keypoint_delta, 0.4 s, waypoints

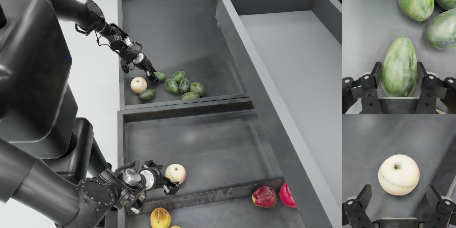R -6 903 392, 46 78 43, 68 0 -74, 87. L -83 951 985, 48 87 13, 24 1 -97, 59. Camera 984, 0 79 61, 100 0 0

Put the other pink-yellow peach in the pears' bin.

R500501500496499503502499497 L500500498505500481496500519
